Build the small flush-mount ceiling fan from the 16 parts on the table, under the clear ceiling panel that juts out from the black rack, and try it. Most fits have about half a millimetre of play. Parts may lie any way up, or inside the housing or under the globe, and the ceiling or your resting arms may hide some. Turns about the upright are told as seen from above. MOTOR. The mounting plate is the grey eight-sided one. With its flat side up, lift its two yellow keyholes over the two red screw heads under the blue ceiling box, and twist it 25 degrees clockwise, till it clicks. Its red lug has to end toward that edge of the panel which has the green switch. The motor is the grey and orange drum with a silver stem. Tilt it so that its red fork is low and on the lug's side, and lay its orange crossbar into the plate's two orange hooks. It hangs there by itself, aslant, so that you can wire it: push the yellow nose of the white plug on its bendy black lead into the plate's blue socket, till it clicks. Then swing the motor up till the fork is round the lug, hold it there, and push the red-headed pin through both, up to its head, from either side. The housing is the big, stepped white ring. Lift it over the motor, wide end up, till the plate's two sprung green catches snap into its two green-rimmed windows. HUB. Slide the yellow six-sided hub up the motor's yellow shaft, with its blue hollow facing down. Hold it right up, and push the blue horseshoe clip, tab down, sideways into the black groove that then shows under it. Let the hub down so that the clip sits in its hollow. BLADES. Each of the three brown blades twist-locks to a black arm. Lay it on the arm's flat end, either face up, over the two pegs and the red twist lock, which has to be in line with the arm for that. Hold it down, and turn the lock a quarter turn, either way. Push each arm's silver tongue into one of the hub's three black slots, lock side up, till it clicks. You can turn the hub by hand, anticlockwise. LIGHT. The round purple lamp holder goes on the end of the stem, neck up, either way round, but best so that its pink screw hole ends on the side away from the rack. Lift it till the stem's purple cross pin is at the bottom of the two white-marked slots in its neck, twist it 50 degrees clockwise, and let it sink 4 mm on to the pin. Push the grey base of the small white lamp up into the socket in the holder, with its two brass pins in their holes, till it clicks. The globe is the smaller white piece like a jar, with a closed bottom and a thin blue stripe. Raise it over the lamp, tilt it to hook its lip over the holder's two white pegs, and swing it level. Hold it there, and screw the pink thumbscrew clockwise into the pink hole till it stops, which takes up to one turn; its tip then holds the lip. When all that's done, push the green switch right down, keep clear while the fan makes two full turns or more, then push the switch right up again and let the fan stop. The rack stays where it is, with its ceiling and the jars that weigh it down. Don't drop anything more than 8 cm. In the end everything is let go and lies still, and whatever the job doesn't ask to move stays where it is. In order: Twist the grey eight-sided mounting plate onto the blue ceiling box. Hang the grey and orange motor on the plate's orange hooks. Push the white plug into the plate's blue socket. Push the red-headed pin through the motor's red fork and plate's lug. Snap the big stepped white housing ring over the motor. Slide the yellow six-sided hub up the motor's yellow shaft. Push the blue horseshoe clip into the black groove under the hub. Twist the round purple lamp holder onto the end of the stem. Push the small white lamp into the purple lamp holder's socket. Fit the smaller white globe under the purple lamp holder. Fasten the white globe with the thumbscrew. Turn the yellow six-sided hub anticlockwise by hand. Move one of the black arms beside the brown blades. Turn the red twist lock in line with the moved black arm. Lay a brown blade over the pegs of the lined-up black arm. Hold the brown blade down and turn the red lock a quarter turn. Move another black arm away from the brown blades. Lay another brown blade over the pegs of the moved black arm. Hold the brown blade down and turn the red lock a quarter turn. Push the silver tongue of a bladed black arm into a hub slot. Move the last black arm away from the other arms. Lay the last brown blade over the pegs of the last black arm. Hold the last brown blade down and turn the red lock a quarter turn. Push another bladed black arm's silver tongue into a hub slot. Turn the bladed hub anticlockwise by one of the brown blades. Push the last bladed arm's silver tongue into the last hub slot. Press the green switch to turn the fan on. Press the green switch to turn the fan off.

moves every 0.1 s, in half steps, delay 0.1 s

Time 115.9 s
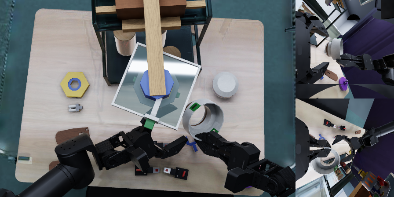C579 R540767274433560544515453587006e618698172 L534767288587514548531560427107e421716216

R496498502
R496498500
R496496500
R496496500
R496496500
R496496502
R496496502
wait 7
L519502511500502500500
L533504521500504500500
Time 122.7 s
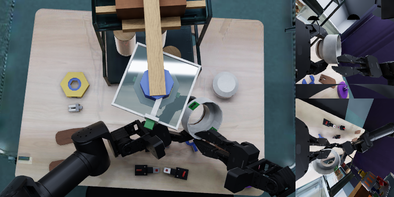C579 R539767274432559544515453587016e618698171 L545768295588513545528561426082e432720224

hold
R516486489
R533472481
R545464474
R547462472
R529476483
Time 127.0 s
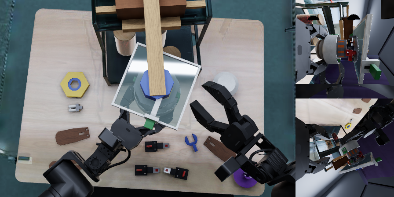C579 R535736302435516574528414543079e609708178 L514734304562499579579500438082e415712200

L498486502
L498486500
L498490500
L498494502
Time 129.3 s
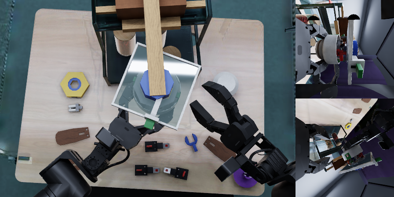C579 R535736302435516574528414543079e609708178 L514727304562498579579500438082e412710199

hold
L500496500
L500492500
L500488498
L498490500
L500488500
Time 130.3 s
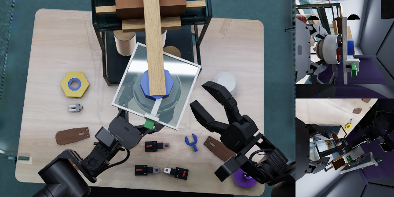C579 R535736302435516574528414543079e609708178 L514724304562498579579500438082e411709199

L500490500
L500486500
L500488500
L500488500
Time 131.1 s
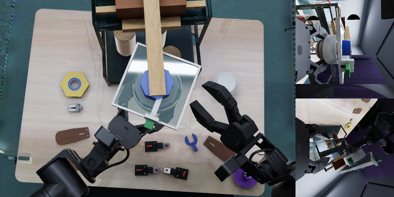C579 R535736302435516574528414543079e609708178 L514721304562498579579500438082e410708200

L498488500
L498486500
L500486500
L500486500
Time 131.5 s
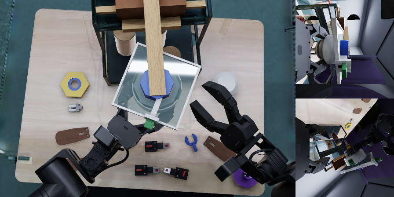C579 R535736302435516574528414543079e609708178 L513720304561499579579500439082e409708200

L500486500
L500488500
L500494500
L500494500
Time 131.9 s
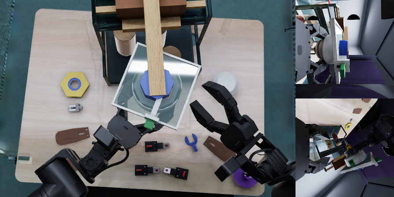C579 R535736302435516574528414543079e609708178 L513719304561499579579500439082e409708200

L500494500
L500494500
L500494500
L500498500
L500502500
hold
L502508502
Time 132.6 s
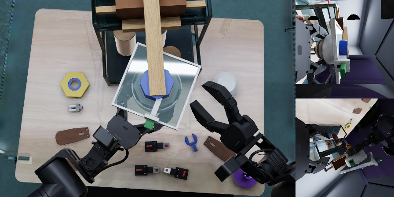C579 R535736302435516574528414543079e609708178 L513719304562498579579500438082e409708200

L502512500
L502512500
L502512500
L502510500
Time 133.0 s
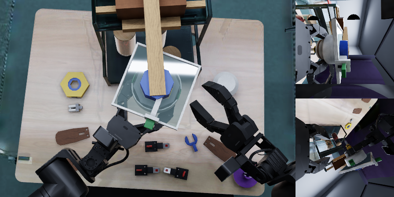C579 R535736302435516574528414543079e609708178 L513719304562497579579500438082e409708200

L500510498
L500510498
L502510498
L502510500
L500510500
L500510498
L502510498
L502510498
L500510500
L500510498
L500510498
L502510500
L502510500
L500510500
L500512498
L500512498
L502510498
L502510498
L502510498
L502510498
L502510498
L502510498
L502510498
R505524482490508510490 L500506498
R508546464483516521490 L500502500
R507542470485510515491
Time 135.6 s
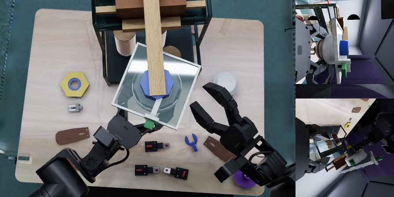C579 R536738301437515576534417544076e608707176 L514719304561497579579500439082e410708200

R505542468485510515485 L498502500500500498514
R510548464483516521488 L498502500500500498505
R505542468487510515491
R505542468485510515485 L494500492500500500506
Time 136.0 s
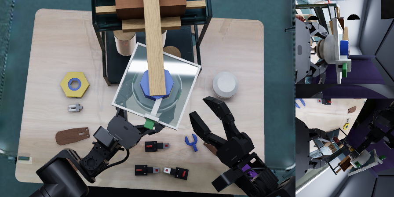C579 R537747294442516580547427549061e604706169 L513720304562497579579499438088e409708199

R510546466483516521487 L487500485500500500506
R505542468487510515490 L487498489500500500506
R505540468487510517485 L475496475
R510546464483516523488 L460494456
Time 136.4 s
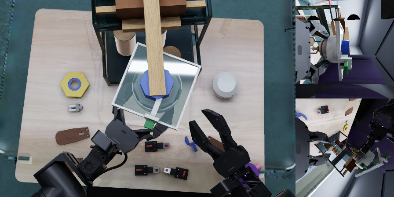C579 R538754288447517583559438551047e600705165 L512720301562498579579499438093e407706198

R503542468485510515491 L470500465
R503540468485510515486 L470500465
R510546464483516521488 L460494454
R505540468487510515491 L470500465
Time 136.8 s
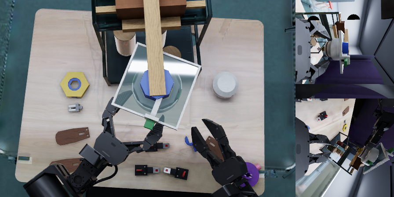C579 R540762282452520585571451551033e597705162 L505720293562497579579499438094e402700194

R505540470485510515500 L467506469500496500500e485474477
R508546466483516521500 L452508464500494500500
R503540468487510515500e504498498 L465514472
R503536472487508513500e510498502 L468530501492488502500
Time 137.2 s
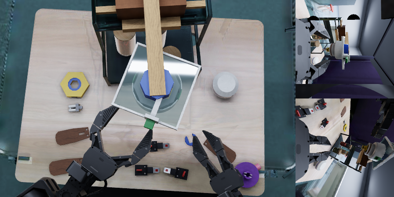C579 R541770276457523587581466549027e594704159 L498722285560498580580498440094e398694190

R507538472487510515500 L461544522490478500500
R505540468487510515500 L463548522488478501500
R504542466485512515500 L463548524488478501505
R506544466485514519500 L459552526488476501505
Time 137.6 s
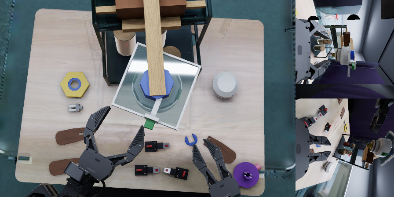C579 R542778270461527588587479545027e594704159 L491730288549504587587495451094e400695186

R504540466485512517500e502502506 L463548522490478502500e529520475
R505542468485512515500e508504508 L463548524490478502500e531520475
R505542468485510517500 L455552528488474501500
R503540468487510517500 L459548524488476501500
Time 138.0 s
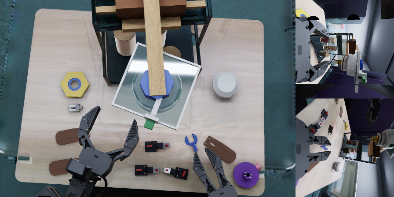C579 R544786264466532588592494538027e593705159 L484740292534512593594492466098e406699182

R503522484494506508500 L461544526490478500505
R500506498 L457548528488476503505
Re516502509 L459546526490478502500
Re521500511 L461544526490476500500
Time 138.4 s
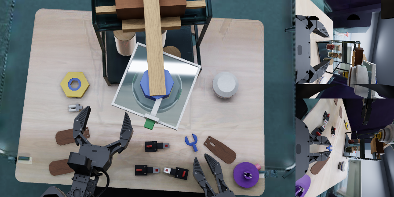C579 R544789261467534588594501535027e591705160 L477750297519521596598491483102e411703180

L455552528488474501500
L461542526490478500500
L459544526490478502500
L455550528488474503500e546528500
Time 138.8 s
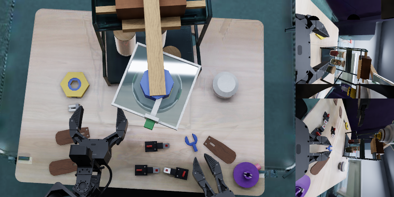C579 R544789261467534588594501535027e593706161 L469760301503529596600491500103e418707180

L459544526490476500500e544526502
L457544526490476500500
Re514500507 L453550528488474503500
Re514500507 L461544526490478500500
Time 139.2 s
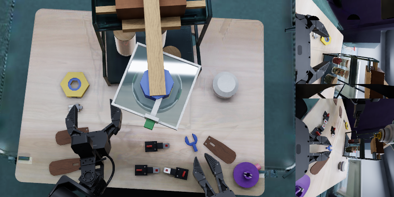C579 R544789261467534588594501535027e594706161 L462771305487538592598492517103e426712181

L461544526492478500500
L457546526490476502500
L461544526490478500500
L473522517494488500500
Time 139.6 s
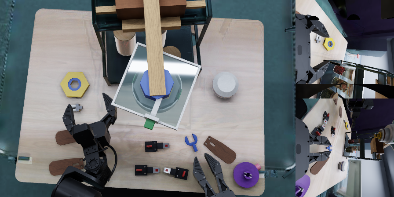C579 R544789261467534588594501535027e595706162 L455780309473544585594495533103e433717185

L477518513496490502500
L477520513496488502500
L479520515496488500500
L480516511496490500500e497506526
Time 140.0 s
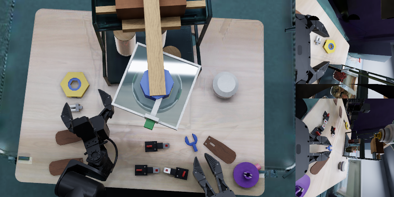C579 R544789261467534588594501535027e595706162 L451785312466547581592497540103e436719188

L482514509496492500500e489504527
L488508511498494500500
L490506508
Re510500506 L490508506500496500500
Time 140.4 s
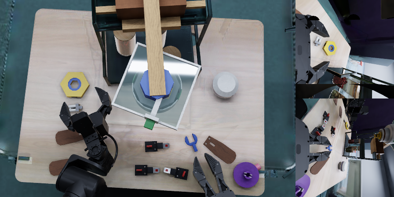C579 R544789261467534588594501535027e595706162 L448788313462550578590498544103e436720192

Re510500506 L488508507498494500500
L488506507498494500500e493502518
L488504507e487500519
L494500506
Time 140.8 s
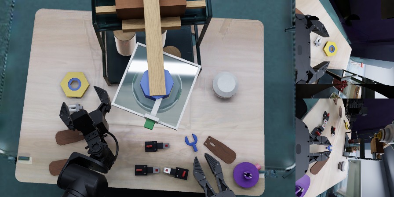C579 R544789261467534588594501535027e596706163 L447790314460551576588499547103e436721194

L496500504
L496498502
L494498502
L496498502
L496498502
L496498502
L496498502
L496498502
L496498502
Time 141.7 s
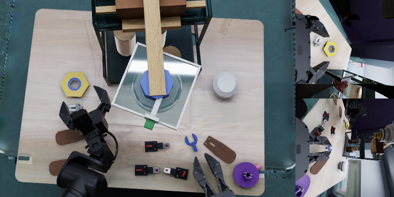C579 R544789261467534588594501535027e596706163 L447790314460551576588499547103e436721195

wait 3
R495514512 L493514512
R489524521 L489524521
R487524527498500500500 L487528521500498502500
R491512514 L493516512
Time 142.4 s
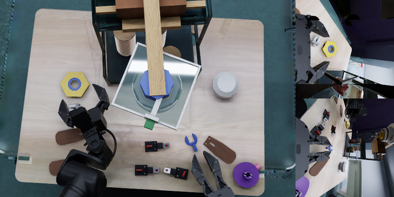C579 R543792263467534588594501535027e594708165 L445793317460550577588499547103e436722198

R495508512 L494512510
R493510512 L495510512e495502522
R493510514 L493512512e493500524
R493510512 L497510512
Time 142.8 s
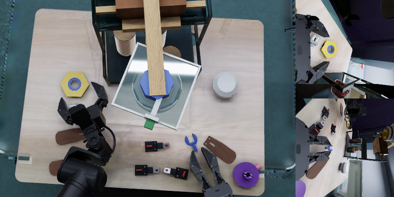C579 R542794266467534588594501535027e593710168 L444796319459550576588499548103e437722201

R494508508e505508516 L498510508
R496504506e509504514 L500504504
R496502506500498500495 L500504504
R496504506500500500495 L500504506
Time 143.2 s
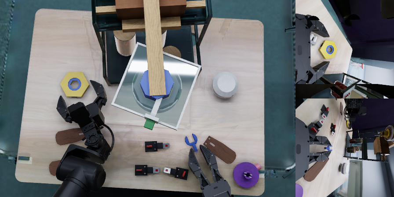C579 R541795268467534588594501535027e593711170 L443797320459550576588500548103e437722204

R496506508 L498506508
R494504506 L498504508e493500516
R494502504500500500488 L498502504500498500481e493498514
R496502500500500500488 L502500502500500500481
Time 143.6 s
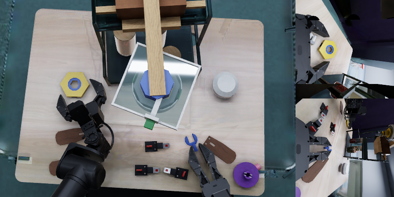C579 R541796269467534588594501535022e593712171 L442798322459550576588499548102e437723205

R498502500500498500491 L504502500500500500484
L502500500500500500493
hold
hold
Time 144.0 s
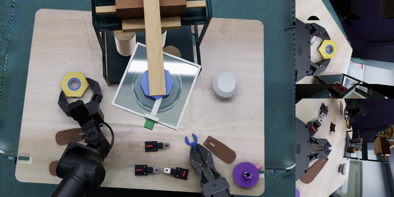C579 R541796269466534588594501535012e593712171 L442798322458550576588500548085e436722206

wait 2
R500500500500500500488 L502502498500500500485
R500500500500500500488 L502502498500500500485
R500500500500500500492 L502502498500500500486
R500500500500500500492 L502502498500500500486
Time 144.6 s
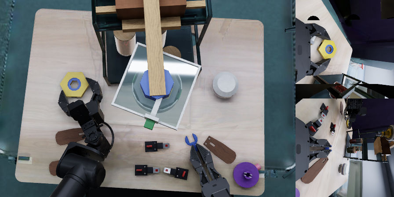C579 R541796269466534588593501535009e593712171 L442798322458550576588499548084e436722206

R500500500500500500492 L502502498500500500486
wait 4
R500482500 L500484500
R500464500 L500466500
R502454498 L498450504
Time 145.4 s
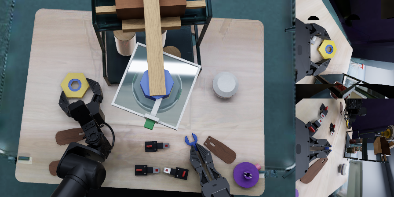C579 R540794269466534588593501536009e594711170 L443797321458550576587500548084e436722205

R502456498 L498446506
R502474498 L496466506
R502490500 L496482506
L494494504
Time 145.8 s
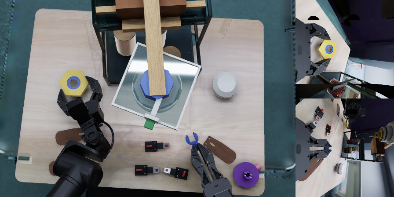C579 R540787269466534588593501536009e598708167 L443790321459550576588500548084e432721203

L494492504
L494492504
L494492506
L494492506
L494492506
L494492506
L494492506
L494494506
L496496504
hold
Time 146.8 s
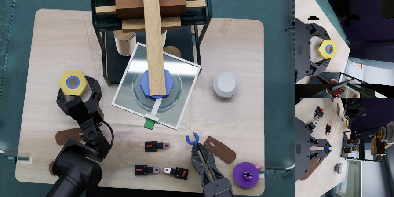C579 R541787269466534588593501536009e598707166 L443789322458550576588499548084e431721203

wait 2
R500488502505498484492
R502476504511494470492
R500466504514492465492
R504468504514492465492
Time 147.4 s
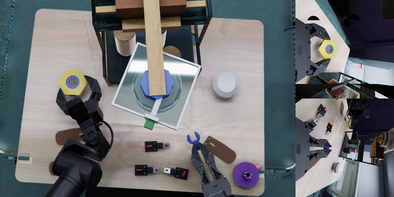C579 R541785270469535589592486537009e600706165 L442789322458550576588500548084e431721203

R502470504514492465492
R502470504514492465492
R500468504517492467492
R500468506519492467492
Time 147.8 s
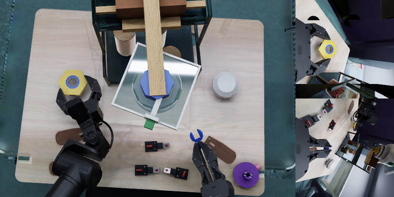C579 R542779271473532591582459539009e602704164 L442789322458550576588500548084e431721203

R500472506519492467492
R496472504521492469492
R496472506523494469492
R496474506523494471492
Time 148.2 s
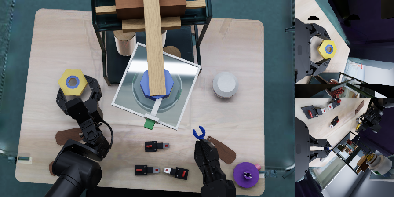C579 R543773272475525594568435535009e604703163 L443789322458550576588499548084e431721203

R494472510525494471492
R494472508525492471492
R494476508525492471492
R496476508525494471492
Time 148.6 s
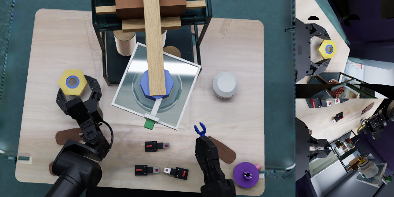C579 R542767274475513596550417524009e603704164 L443789322458550576588499548084e431721203

R496476508525494471492
R494474508525494471492
R494476508525492471492
R496478508525492473492
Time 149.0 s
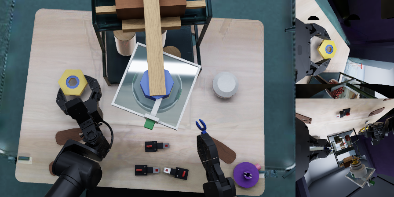C579 R542761275473501596530405510009e603705166 L443789322458550576588499548084e431721203

R496480510527492475492
R494480510529492475492
R495480512529490475492
R495482512529490475492
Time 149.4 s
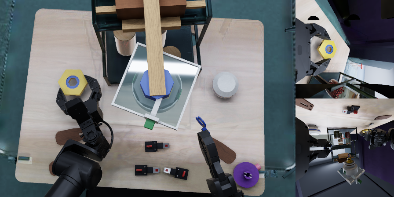C579 R541756277466488593512401491009e604707170 L443789322458550576588499548084e431721203

R495482512529490475492
R493482512529490477492
R495482512531490477492
R495482514531490475492
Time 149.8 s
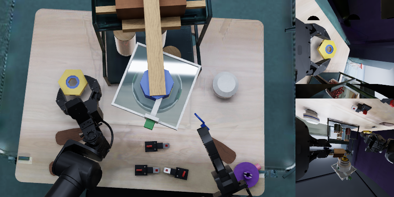C579 R540752279457475587496405471009e605709175 L443789322458550576588499548084e431721203

R495482514529490475492
R495482512529490477492
R495482512531490477492
R495484514531490477492
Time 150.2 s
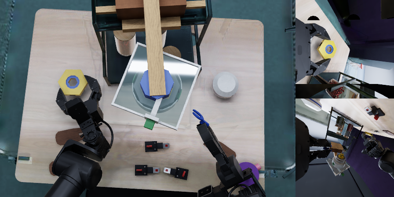C579 R539748281446465577484415450009e605711181 L442789322458550576588499548084e431721203

R497484516531488477492
R497484516531488477492
R497484518531488477492
R495486518531488479492
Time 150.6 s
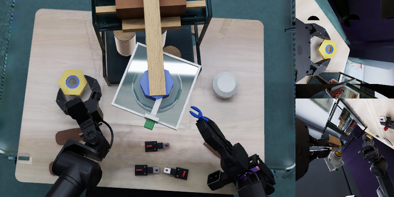C579 R538744284434459563476432431009e606712189 L442789322458550576588499548084e431721203

R495486520531486479492
R495486520531486479492
R497484520531486479492
R497486520531486479492
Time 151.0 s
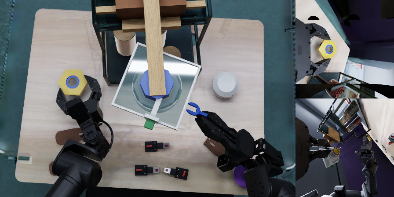C579 R537741286422458547475453416009e607713198 L442789322458550576588499548084e431721203

R497486520531486481492
R495486522531486481492
R495488524529488481492
R497490522525490485492
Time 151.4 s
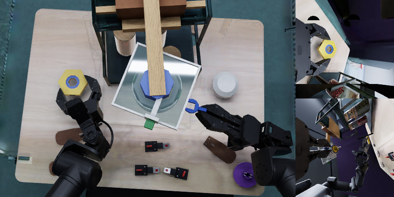C579 R537738290413461529479476405009e607713208 L442789322458550576588499548084e431721203

R497492518520490489492
R495494516518492489492
R497494516518492489492
R497496516516492489492
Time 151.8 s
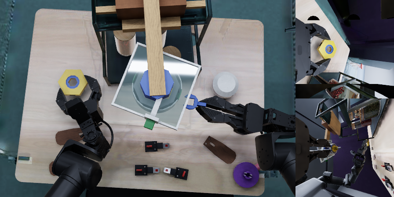C579 R537737293408466518484492402009e606713216 L442789322458550576588499548084e431721203

R497496516516492491492
R496496510510496496492
R496498506e505494512
Re506496506
